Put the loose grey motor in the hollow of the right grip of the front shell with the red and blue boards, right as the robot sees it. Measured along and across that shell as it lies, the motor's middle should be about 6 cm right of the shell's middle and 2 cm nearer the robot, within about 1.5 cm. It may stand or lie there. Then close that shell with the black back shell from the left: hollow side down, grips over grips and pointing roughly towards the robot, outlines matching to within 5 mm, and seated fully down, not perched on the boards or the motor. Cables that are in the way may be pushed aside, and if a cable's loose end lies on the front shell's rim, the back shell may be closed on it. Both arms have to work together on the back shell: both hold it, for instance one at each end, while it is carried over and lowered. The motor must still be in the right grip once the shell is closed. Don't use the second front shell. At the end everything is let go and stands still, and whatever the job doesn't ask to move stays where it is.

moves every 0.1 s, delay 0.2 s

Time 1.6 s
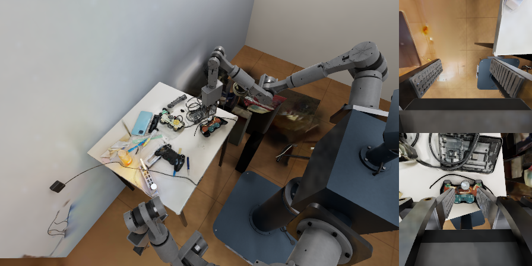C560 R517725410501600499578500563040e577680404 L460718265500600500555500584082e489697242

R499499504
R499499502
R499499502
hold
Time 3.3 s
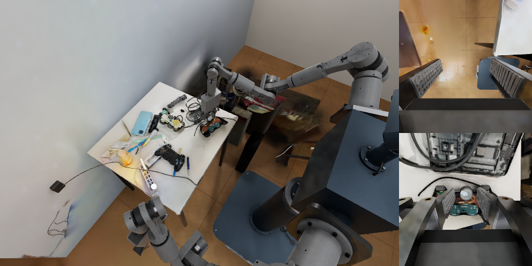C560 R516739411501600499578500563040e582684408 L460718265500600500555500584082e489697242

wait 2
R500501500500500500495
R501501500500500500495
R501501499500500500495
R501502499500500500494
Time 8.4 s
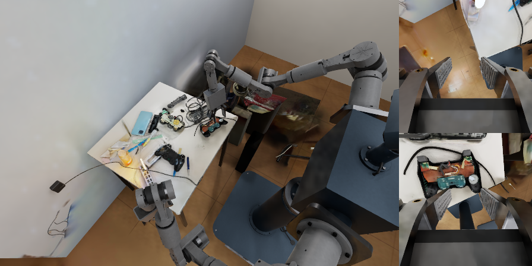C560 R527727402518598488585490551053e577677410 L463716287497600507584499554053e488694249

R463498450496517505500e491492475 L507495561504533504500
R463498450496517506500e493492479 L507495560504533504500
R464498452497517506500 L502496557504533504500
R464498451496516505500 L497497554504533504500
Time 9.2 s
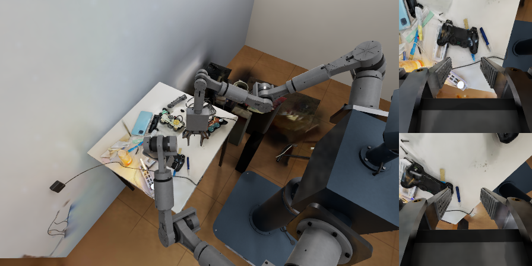C560 R494725361490596475599510498053e570670385 L464715338502597523589509456053e479678264

R468506464498514505500 L471511534503524503500
R472510470498510504500 L475517525501517502500
R480516483499507502500 L483520516501512501500
R486521494500504501500 L489525507501507500500
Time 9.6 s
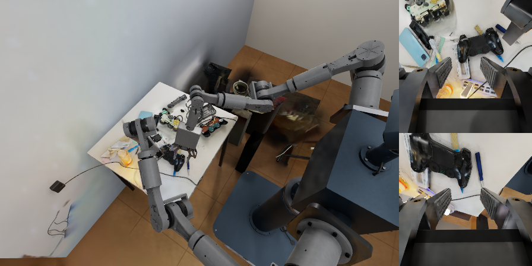C560 R479726343476594474595517473053e568666382 L451720355508596527563516424053e476665272

R492516499 L494519503501505500500
R496511501500501500500 L497513501500503500500
R498505500e499498507 L499506501
R500501500e499499508
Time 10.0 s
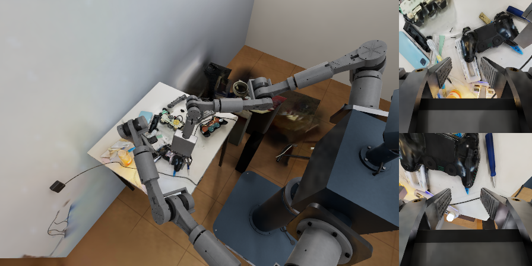C560 R474734340473593476593518467053e566661381 L447728358510596527554517418053e477662276

R499500503
hold
hold
hold
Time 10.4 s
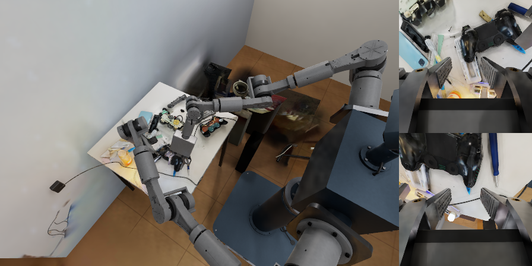C560 R473734340472593476593519467053e566660382 L446729358511596527554517417053e477662277

R500506500498500500500 L500507500499500500500
R500513499497499499500 L501514500497499500500
R501516500 L502516500497499499500
R501515500498500499500 L501515501
R500513500e497493504 L500513500
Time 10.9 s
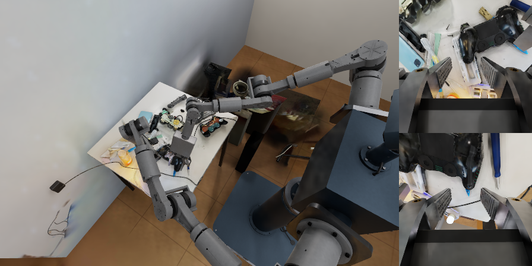C560 R473738340473593473593517467053e565660383 L447733359511596525554515417053e478662278

R500511500e496491503 L501512500
R500510503 L501511500
R500508501 L500510499
R500505500 L500505499
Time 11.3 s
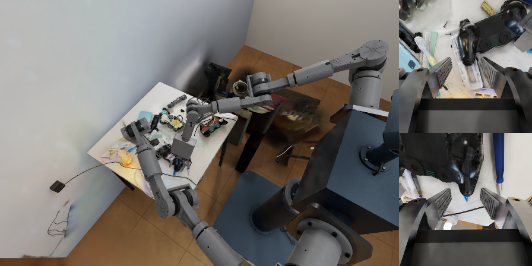C560 R473743340474592472593516467053e565659384 L447737359511596524554515417053e480662280

Le501496503
Le500496503
Le501496503
Le501496504
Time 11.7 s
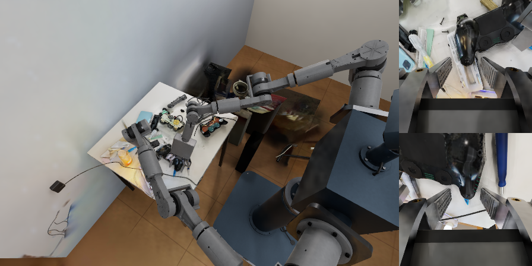C560 R473745341474592472593516466053e565658384 L447739359511596524554514417053e480662280

Le501496504
Le501496503
Le500496503
R501500499500500500495 L500501500499500500495e501497503
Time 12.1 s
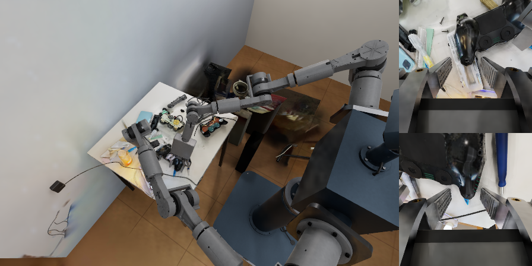C560 R473745341474592472593516466053e565658384 L447739359511597524554515417053e480662280

R502500498500500500495 L501502500499500500495e501498503
R501500499500500500495 L501502500500500500494
R502500499500500500494e499499503 L501503499500500500494
R502500499500500500494 L501502499500500500494
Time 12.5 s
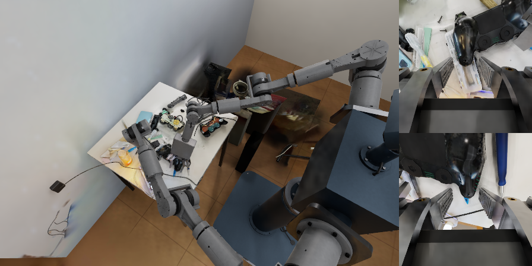C560 R473744340473592472593517467048e565659384 L447740359511597523554514417047e481662280

R501501502501500500494 L500501499500500500494
R500500501500500500494 L500500500500500500494
R500500500500500500494 L500500500499500500495
R500500500500500500494 L500500500499500500494
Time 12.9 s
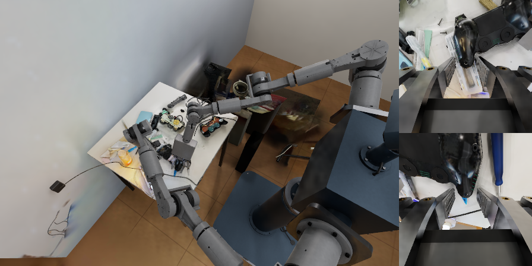C560 R474745340474592472593516467040e565659385 L448740359511596524553514417039e481663280

R500500500500500500494 L500500500500500500494
R500500499500500500495 L500500500500500500495
R500500500500500499495 L500501500500500500495
R500500500500500500507 L500500501500500500507
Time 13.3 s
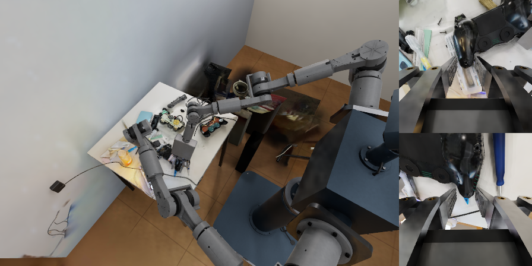C560 R474745340474592472593517467035e565659385 L448740359511597523554514417034e481663280

Re501502500
hold
hold
hold
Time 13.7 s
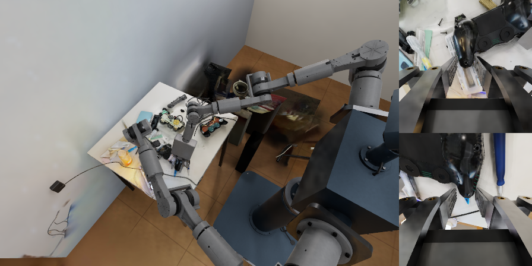C560 R473745340473592472593517467035e565659385 L448740359511597523553514417034e481662280

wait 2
R501493501 L500493500500499500500
R502486502500499499500 L501486500
R505473507500496500500 L504473504500497500500
R509461511500495500500 L507462508500496500500
R519470524500488500500 L514471511500488499500
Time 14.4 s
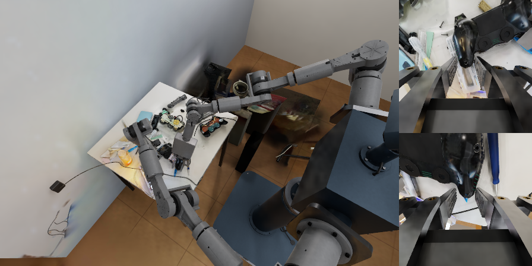C560 R475741340475593472594515469035e565659387 L449737359512597523555513418034e480662280

R530481533499480499500 L520483514500481498500
R537491545499478498500e510507549 L527493517500477498500
R540495549499477498500e511504548 L532498520499476498500
R542498553500476497500 L537500522499476497500
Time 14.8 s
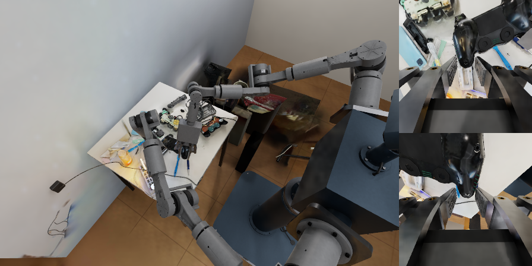C560 R485729351483592466599514490035e567662401 L455726364508597524572511432034e481662281

R540498554500476497500 L540500524500476497500
R539497555499476498500 L540500524500476498500
R539497555499476498500 L542500525499476498500e520499518
R538497554500476497500 L544499526499476497500e521493521
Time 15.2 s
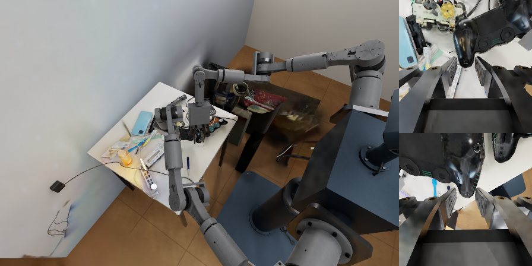C560 R503727372501592461596510527035e572662419 L471725373502597525593508464034e489666286

R536497555500476497500 L542498526499476498500
R532496552499476498500e504489517 L543499525499476498500
R529497550499477497500e502488512 L543500524499476498500
R524500538499481498500 L537502519499481498500e513478517
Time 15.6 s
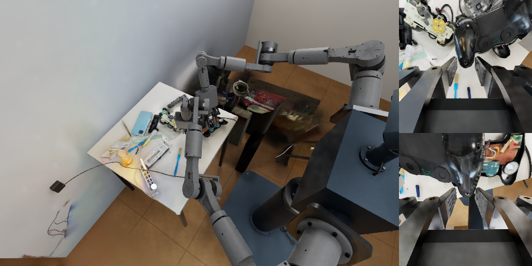C560 R519726395519591464579508561035e575659431 L489725384496597523600503501034e499664295

R520502529500486498500 L529503514499486499500
R518510516501493499500 L520509506500493501500
R516515503 L516515501
R513514499 L512514498
